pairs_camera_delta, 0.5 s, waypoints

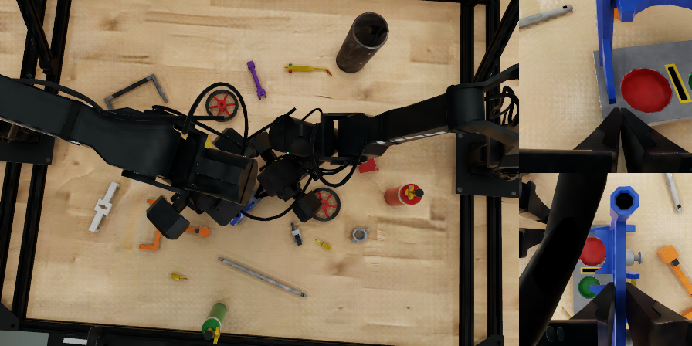R -77 34 631, 18 29 94, -68 73 -9, 6. L 1 42 736, -62 54 57, -60 -79 10, 0. Camera 756, 0 -12 -99

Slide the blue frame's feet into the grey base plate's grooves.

R: position x=+2 y=-3 z=+0 rotation rx=+0.1 ry=+0.1 rz=-0.2 grip=+12 | L: position x=+21 y=-18 z=-23 rotation rx=+0.3 ry=+0.7 rz=+0.1
